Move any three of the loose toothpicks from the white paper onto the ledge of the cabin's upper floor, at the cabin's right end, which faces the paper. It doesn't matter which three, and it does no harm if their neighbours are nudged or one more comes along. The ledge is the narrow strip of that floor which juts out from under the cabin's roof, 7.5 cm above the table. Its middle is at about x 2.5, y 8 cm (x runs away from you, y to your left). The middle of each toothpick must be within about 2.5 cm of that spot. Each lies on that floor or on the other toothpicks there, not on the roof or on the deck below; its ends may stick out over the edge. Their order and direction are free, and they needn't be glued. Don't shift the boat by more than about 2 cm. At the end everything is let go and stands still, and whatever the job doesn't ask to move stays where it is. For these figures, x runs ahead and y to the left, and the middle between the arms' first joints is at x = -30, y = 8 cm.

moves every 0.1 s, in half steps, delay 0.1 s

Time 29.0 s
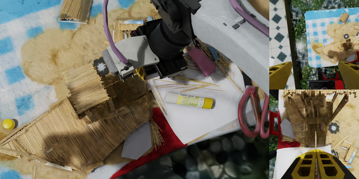C578 R502668295462589475456506589000 L424617258486589544595500530094

R478488503501500509500
R479488504501500509500
R479488504501500509500
R479488504501500509500
R479488504501500509500
R479488504501500509500
R481490503500500507500
R485492503
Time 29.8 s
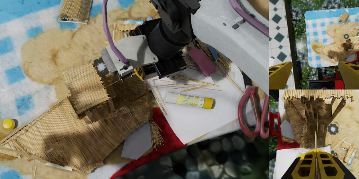C578 R501667295460588475456506589000 L424617258486589544595500530094

R491496501
R496500501
hold
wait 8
R488500496
R478500493
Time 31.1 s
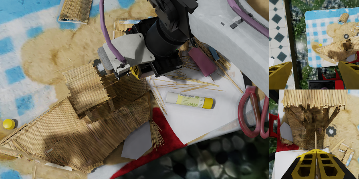C578 R499667295459587474456505589000 L424617258486589544595500530094

R462502486
R453506483
R460508486
R468508492
R476508496
